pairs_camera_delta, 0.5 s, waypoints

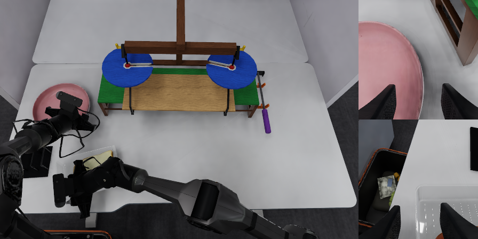R -331 227 755, -70 43 56, -26 -90 36, 39. L -345 -20 876, 5 -25 97, 92 38 5, 42. Camera 849, 2 -45 -89

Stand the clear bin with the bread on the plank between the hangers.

R: position x=-7 y=+12 z=+20 rotation rx=+0.4 ry=-0.2 rz=-0.1 grip=-39 | L: position x=+0 y=+0 z=+0 grip=+1
